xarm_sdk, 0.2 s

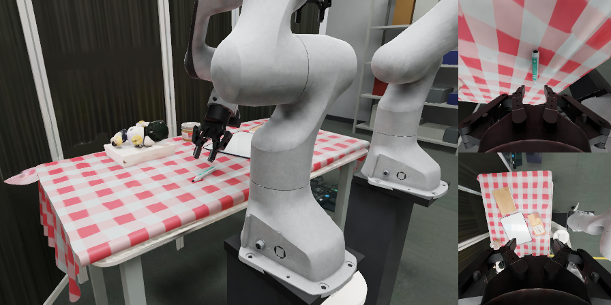R 340 -260 469, 4 -1 -100, -100 2 -4, 85. L 377 158 71, -19 56 -81, -94 -33 -1, 45. Camera -323 641 378, 72 -60 -33, -64 -77 0
right.set_servo_cartesian([340.1, -260.0, 468.5, -177.5, -0.5, -91.0])
right.set_gripper_position(849)
left.set_servo_cartesian([376.6, 158.3, 71.1, -179.5, 36.2, -70.2])
left.set_gripper_position(447)

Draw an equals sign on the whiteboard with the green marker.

right.set_servo_cartesian([340.1, -259.9, 468.5, -177.6, -0.5, -91.0])
left.set_servo_cartesian([378.0, 151.1, 117.6, -179.7, 27.5, -69.8])
left.set_gripper_position(446)
